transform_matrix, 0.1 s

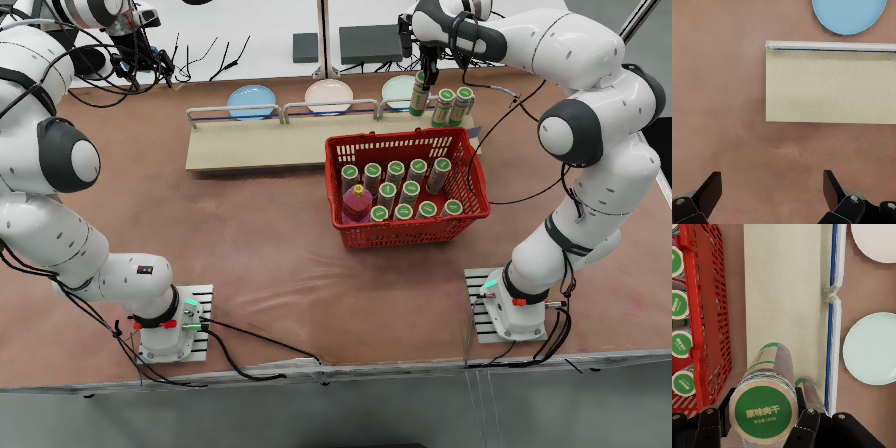R 572 -294 337, -2 -2 -100, 100 -2 -2, 53. L 549 496 398, -9 0 -100, 1 -100 0, 89. Camera -293 11 1165, 44 -1 -90, -6 -100 -2
right matrix: 0.018 1.000 -0.022 0.572 1.000 -0.018 -0.016 -0.294 -0.016 -0.021 -1.000 0.337; gripper: 0.053
left matrix: 0.996 0.015 -0.094 0.549 0.015 -1.000 0.001 0.496 -0.094 -0.002 -0.996 0.398; gripper: 0.089

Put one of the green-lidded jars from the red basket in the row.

right matrix: -0.172 0.985 -0.011 0.595 0.985 0.172 -0.025 -0.304 -0.023 -0.015 -1.000 0.321; gripper: 0.013
